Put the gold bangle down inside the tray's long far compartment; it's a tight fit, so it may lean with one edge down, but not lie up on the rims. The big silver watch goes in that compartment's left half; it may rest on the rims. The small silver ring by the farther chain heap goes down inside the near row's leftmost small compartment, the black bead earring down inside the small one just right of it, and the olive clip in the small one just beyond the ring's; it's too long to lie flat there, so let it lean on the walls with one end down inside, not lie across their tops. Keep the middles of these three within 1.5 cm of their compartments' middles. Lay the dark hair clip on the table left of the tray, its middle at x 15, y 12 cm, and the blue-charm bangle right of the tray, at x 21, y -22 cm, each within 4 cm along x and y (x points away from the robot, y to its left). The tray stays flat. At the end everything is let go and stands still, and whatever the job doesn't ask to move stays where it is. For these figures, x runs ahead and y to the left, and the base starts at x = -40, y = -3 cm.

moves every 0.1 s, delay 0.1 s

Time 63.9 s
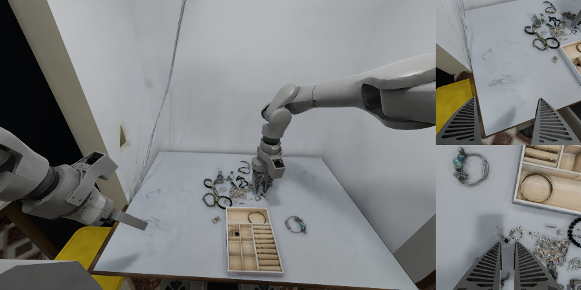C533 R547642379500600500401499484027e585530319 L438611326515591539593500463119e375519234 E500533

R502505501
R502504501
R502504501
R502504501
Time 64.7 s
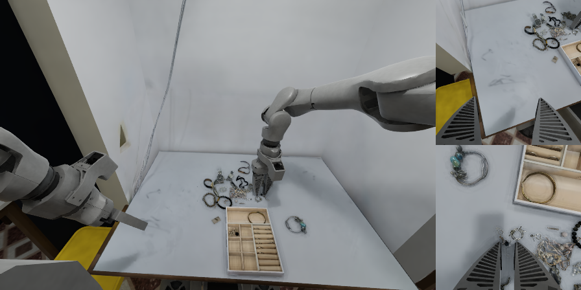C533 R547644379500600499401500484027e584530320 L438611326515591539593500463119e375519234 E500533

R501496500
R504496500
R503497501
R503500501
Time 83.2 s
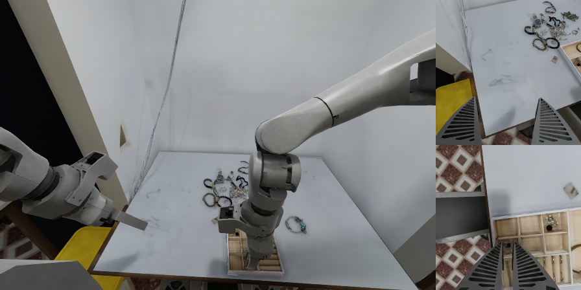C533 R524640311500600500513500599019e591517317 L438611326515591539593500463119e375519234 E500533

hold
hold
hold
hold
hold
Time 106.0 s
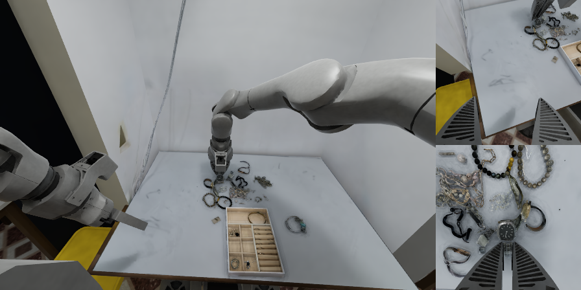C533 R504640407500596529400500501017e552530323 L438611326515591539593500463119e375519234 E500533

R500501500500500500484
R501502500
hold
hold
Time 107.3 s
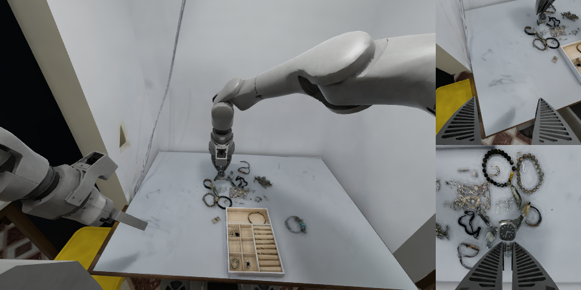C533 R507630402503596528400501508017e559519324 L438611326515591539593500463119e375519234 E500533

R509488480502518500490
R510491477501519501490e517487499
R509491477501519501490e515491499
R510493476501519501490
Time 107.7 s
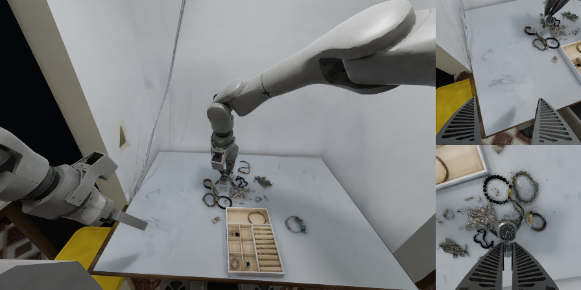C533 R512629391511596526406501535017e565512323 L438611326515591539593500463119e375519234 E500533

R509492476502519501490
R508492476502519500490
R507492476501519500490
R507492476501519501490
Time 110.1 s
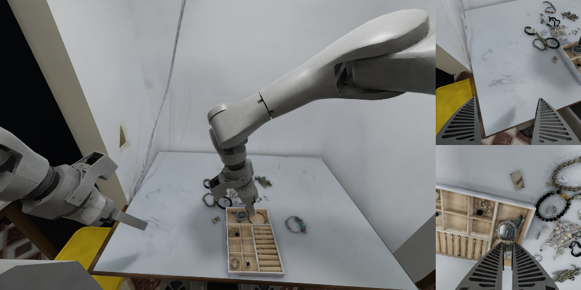C533 R531637349530595506479501598017e567516324 L438611326515591539593500463119e375519234 E500533

R492505503e491492500
R490499507
R490498507
R491498505
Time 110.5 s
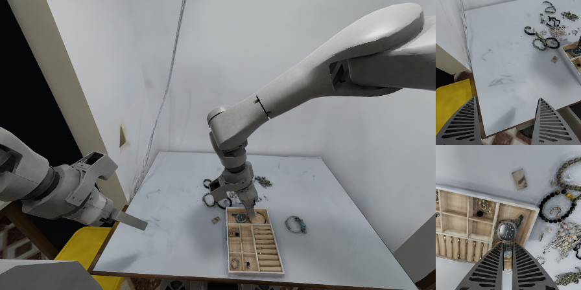C533 R532639349530595505479501598017e566515324 L438611326515591539593500463119e375519234 E500533

R491498505
R492498505
R492498504
R492498504
R492498504
R492498504
R492498504501499501514
R492498504501499501508
R492498504501499502506
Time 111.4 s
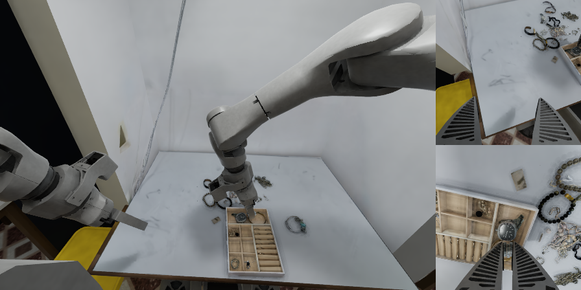C533 R531639349530595506479501598023e565515324 L438611326515591539593500463119e375519234 E500533

R492498504
R493498503
R494499502
R496499501
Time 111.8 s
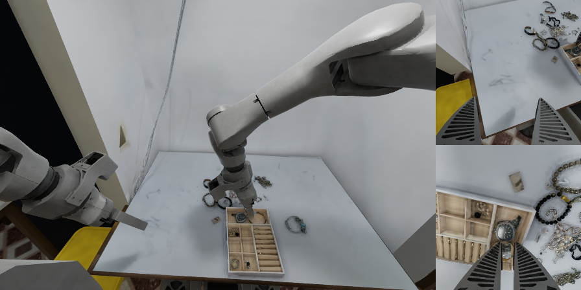C533 R530639350529596507478500598023e566515324 L438611326515591539593500463119e375519234 E500533

R498500500
R499489500
R499478500
R503479507499495501500
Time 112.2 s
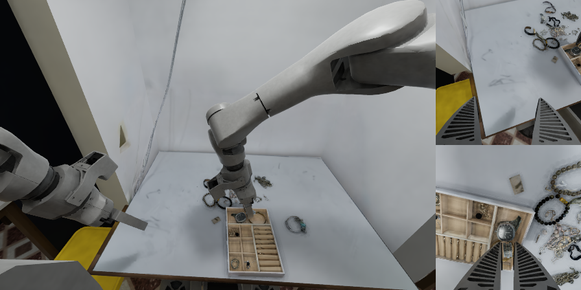C533 R529635350528596507478500597023e566512323 L438611326515591539593500463119e375519234 E500533

R506486512498490501500e507470495
R511492518498486501500e512472494
R509494522498483502500
R511497520497483503500
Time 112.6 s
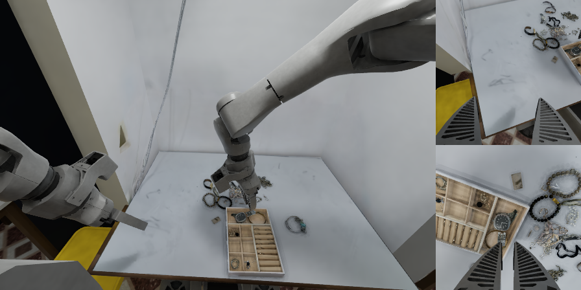C533 R532632356524597508459503591023e571503321 L438611326515591539593500463119e375519234 E500533

R511497519497483503500
R512497519496483503500
R512498520496483503500
R512498521497483502500
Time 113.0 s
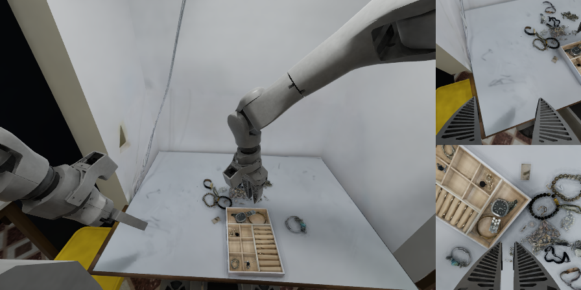C533 R536632364518598509437505577023e578500319 L438611326515591539593500463119e375519234 E500533

R512498520497483502500
R512498519497483503500
R513499519496483503500
R513500519496483502500
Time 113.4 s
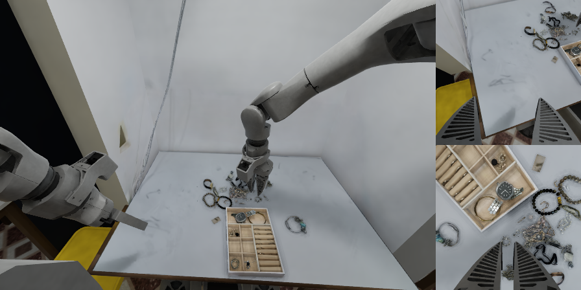C533 R540631372511599509418504558023e584501318 L438611326515591539593500463119e375519234 E500533

R514502518496483502500
R514502517496483502500e509520501
R513502517496483503500e505523502
R511503516496483503500
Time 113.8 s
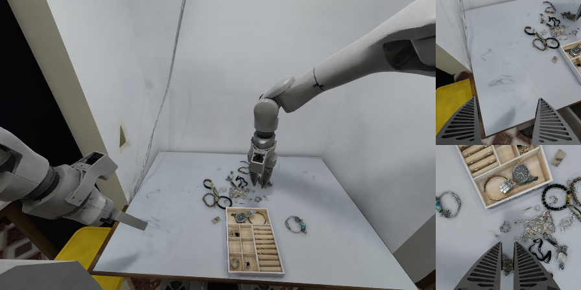C533 R545631380506600506406504534023e586507318 L438611326515591539593500463119e375519234 E500533

R510502517496484503500
R504502509497490502500
R504503507498492501500
R503501510498490502500
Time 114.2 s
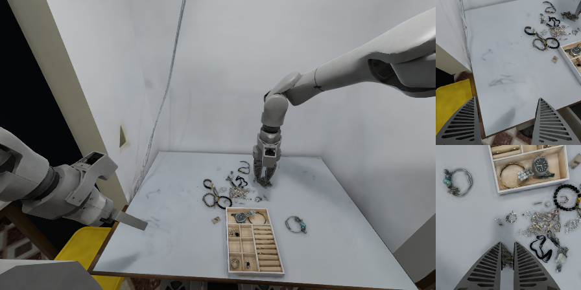C533 R549631386503600503401502517023e584515320 L438611326515591539593500463119e375519234 E500533

R504501509498490502500
R502503505498493501500
R500505503498496501500
R499507502499497501500
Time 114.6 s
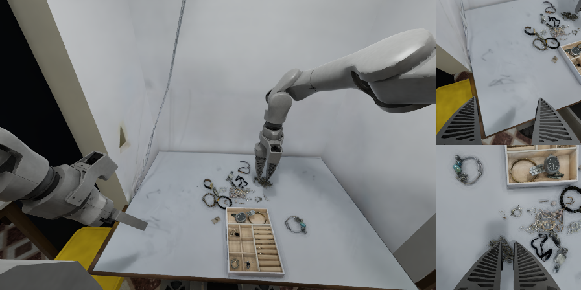C533 R550632389501600501400501506023e579522322 L438611326515591539593500463119e375519234 E500533

R500508501499497501500
R499507502499497501500
R499507502
R498506500500498500500
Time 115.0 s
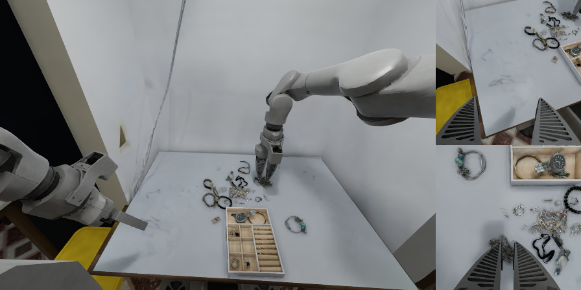C533 R551634390500600500400500503023e575527322 L438611326515591539593500463119e375519234 E500533

R498503499
R498500501e498503500
R500498503e497504500
R502501500
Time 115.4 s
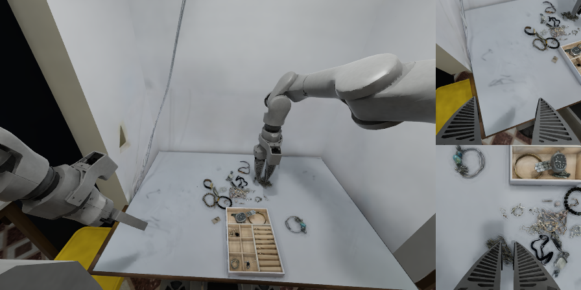C533 R550635390500600500400500501023e574529322 L438611326515591539593500463119e375519234 E500533

R502501500
hold
hold
hold
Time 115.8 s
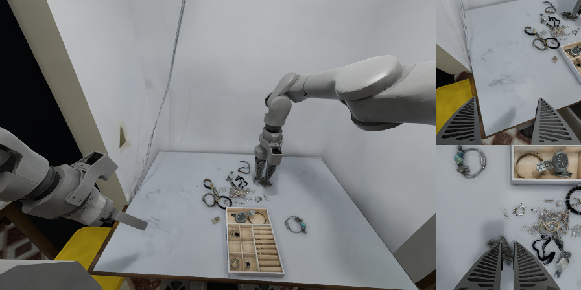C533 R551635390500600500400500501023e574530322 L438611326515591539593500463119e375519234 E500533

hold
B499495505
B498491510
B496486514
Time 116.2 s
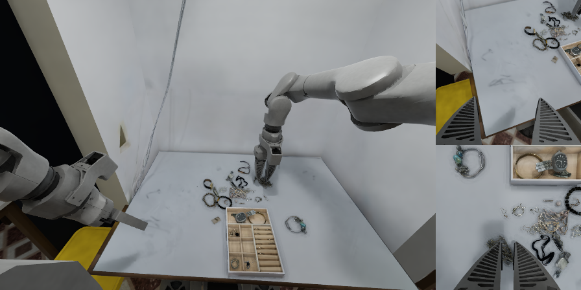C533 R550635390500600500400500501023e574530323 L438611325515591539593500463119e376519233 E500533

B495482516
B494480517
B494479517
B494479517
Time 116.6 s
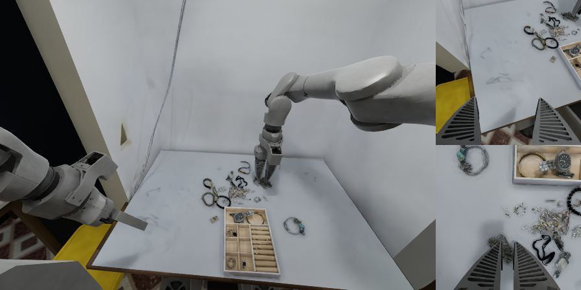C532 R553632392500600500400500500023e577527324 L441609325515591539593500464119e380516233 E500533

B495484518
B496488518
B496493519
B497495519
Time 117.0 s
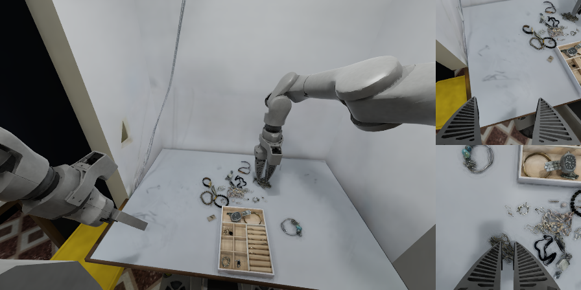C532 R549631397500600500400500499023e573526330 L437607330514591539594500465119e377514237 E500533

B497497520
B497497520
B497498520
B497498520
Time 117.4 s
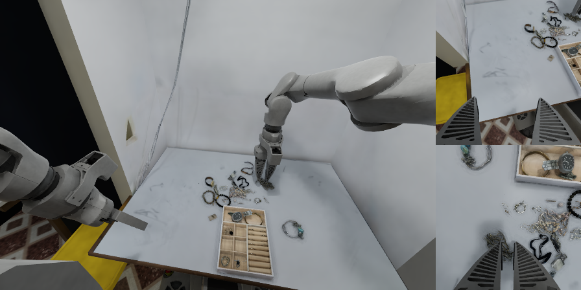C532 R550633393500600500400500499023e574528326 L439609326514591539593500464119e377516234 E500533

B497498520
B498498520
B498498520
B497497520
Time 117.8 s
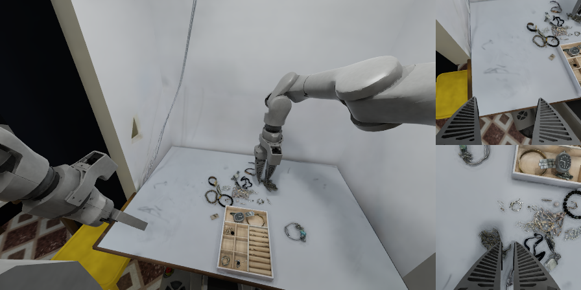C532 R550636393500600500400500499023e575531325 L439612326514591539594500465119e378519233 E500533

B497497519
B497497519
B497498519
B497498520
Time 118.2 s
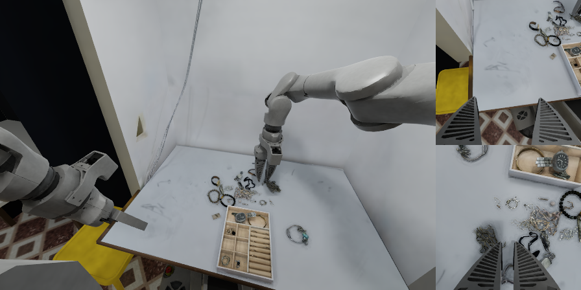C533 R551636388500600500400500498023e576531321 L440612320514591539594500465119e380519227 E500533

B497498520
B497498520
B497498520
B497498520
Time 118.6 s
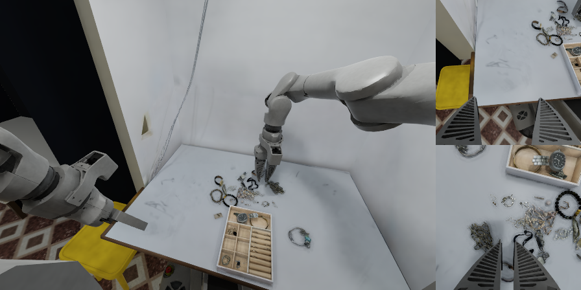C533 R550633393500600500400500499023e575528326 L439609325514591539594500465119e379516232 E500533

B497498520
B497498520
B497498520
B497498520
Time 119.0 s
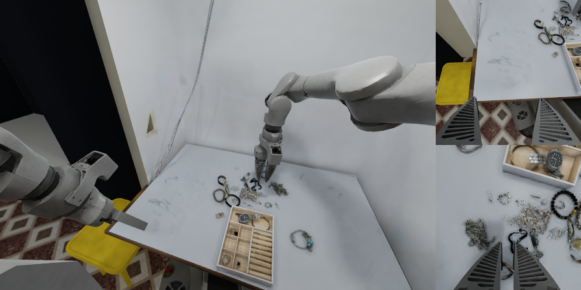C532 R554636392500600500400500499023e578532324 L442613324514591539594500465119e382520232 E500533

B497498520
B497498520
B497498520
B497498519
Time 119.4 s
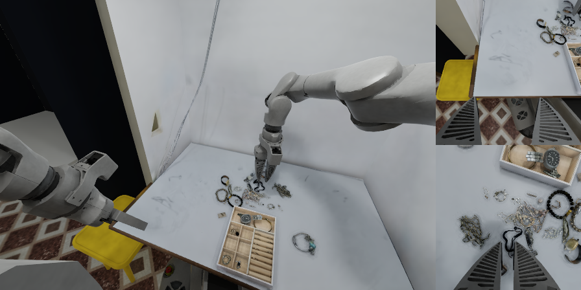C532 R549635387500600500400500499023e574530320 L438612320514591539594500465119e377519227 E500533

B497498519
B497498519
B497498520
B497498520
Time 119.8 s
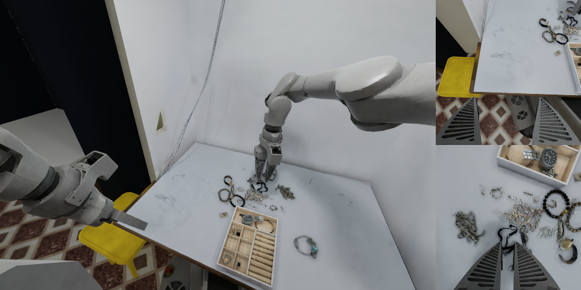C532 R551634392500600500400500500023e575530324 L439611326515591539593500464119e377518234 E500533

B497498520
B497498520
B497498520
B497498520
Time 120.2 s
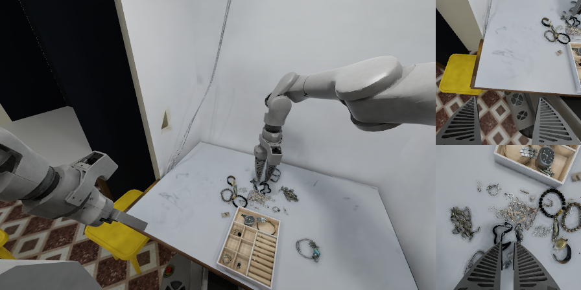C533 R549635391500600500400500500023e573530324 L437611326515591539593500464119e375518234 E500533

B497498519
B497498519
B497498520
B497498520
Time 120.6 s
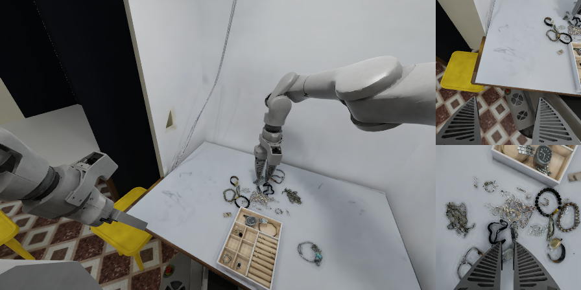C532 R547629394500600500400500499023e571524327 L435606327514591539594500465119e375513234 E500533

B497498520
B497499520
B497499514
B497499508
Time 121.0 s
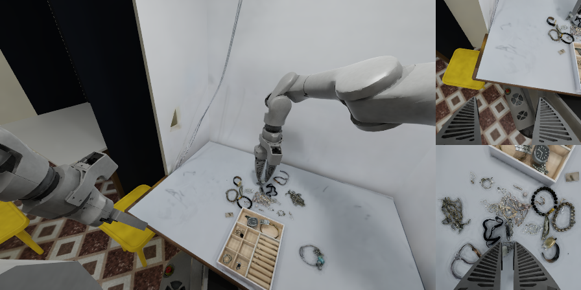C532 R550632393500600500400500498023e575527326 L439609325514591539594500466119e378516232 E500533

hold
hold
hold
hold
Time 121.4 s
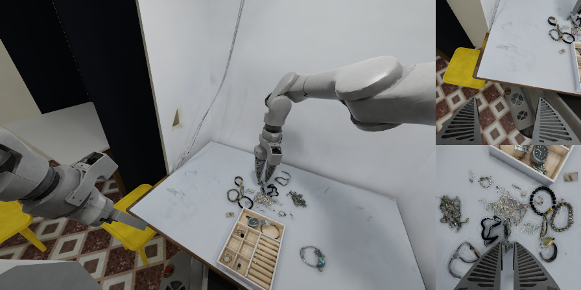C532 R549639392500600500400500501023e573534324 L436616327515591539593500463119e374523235 E500533

R500507494
R500512490
R503508493
R504507496
R504507497
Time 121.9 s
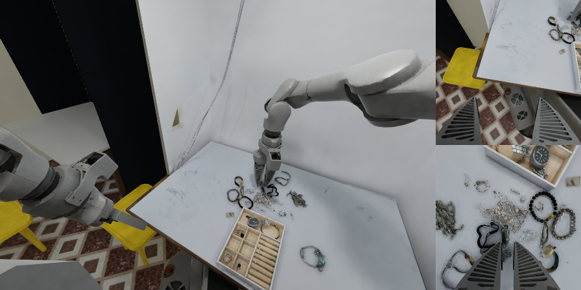C532 R548644388499600500400499500023e578532324 L436616327515591539593500463119e374523235 E500533

R504506497
R504504498
R504505500
R503506501
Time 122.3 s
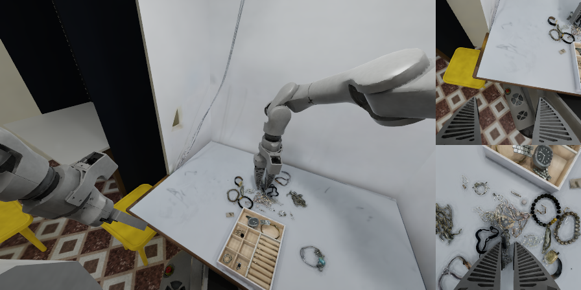C532 R548646387500600500400500500023e579532323 L436616327515591539593500463119e374523235 E500533

R503506500
R502505500
R502504500e496505500
R502503500
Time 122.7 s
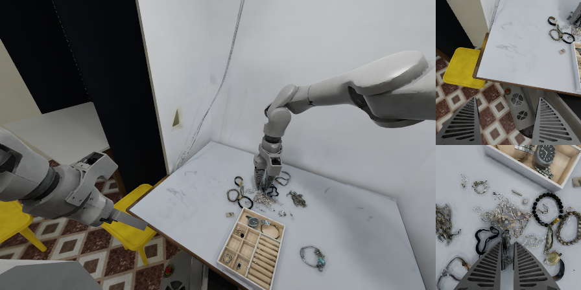C532 R549648387500600500400500500023e579532323 L436616327515591539593500463119e374523235 E500533

R501502501
R501501501
hold
hold
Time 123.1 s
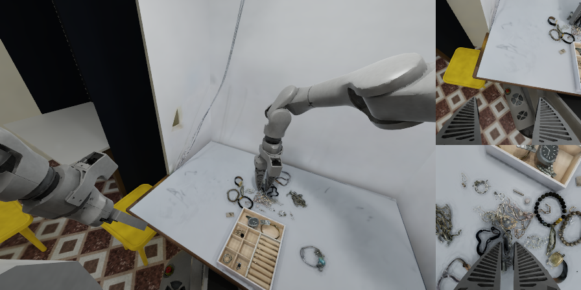C532 R549648387500600500400500501023e579533323 L436616327515591539593500463119e374523235 E500533

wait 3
R500501501499501500500
hold
R498502498
R498501498
R498501498
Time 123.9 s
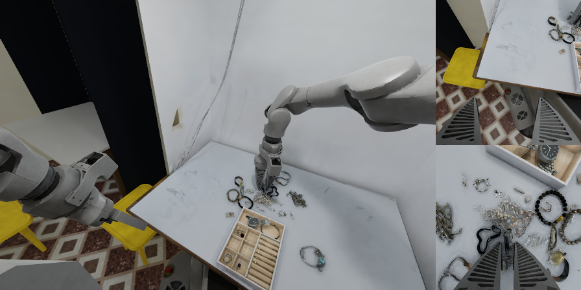C532 R549648388501600500400501501023e578534323 L436616327515591539593500463119e374523235 E500533

R498501498
R498501498
R499501498
R499501498
R498501498
R498501498500500501495
R499501498500500501495
R500500498499500501489
R500500498499499500490
R500501500500500500492
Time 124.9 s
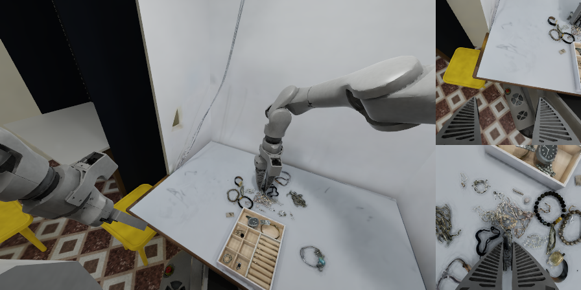C532 R549648387500600499400500501016e579534323 L436616327515591539593500463119e374523235 E500533

R500500500500500500495
R500500500500500500495
R500500500500500500505
hold
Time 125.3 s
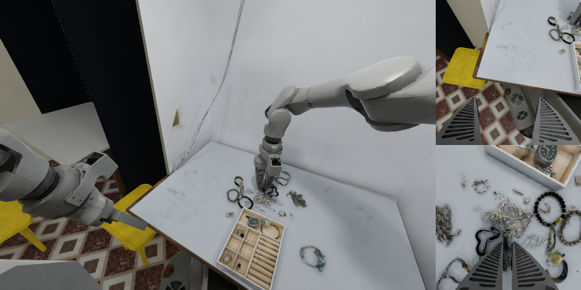C532 R549648387500600500400500501015e578534323 L436616327515591539593500463119e374523235 E500533

hold
hold
R500498502
R500496503
R499495505
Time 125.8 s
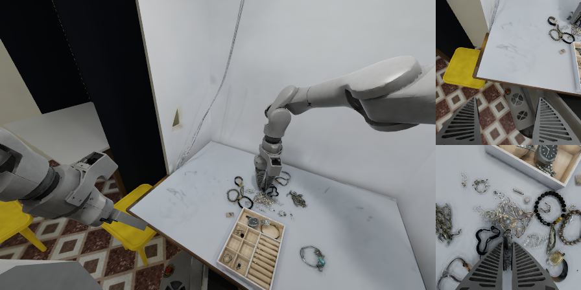C532 R549648388500600500400500501015e578534323 L436616327515591539593500463119e374523235 E500533

R497494506
R496491504
R497487502
R499482502
